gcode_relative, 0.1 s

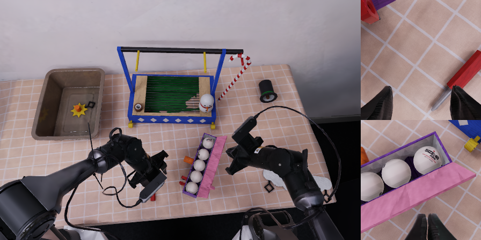R 215 -217 155, 39 33 -86, 63 -77 -1, 0. L 172 18 74, -18 -29 -94, -63 77 -12, 46. Camera 4 -29 856, 43 -5 -90, -8 -100 2

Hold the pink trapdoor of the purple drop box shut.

T2 G91 G1 X7.6 Y-7.8 Z2.4 A-1.3 B2.3 C2.7 S45.5
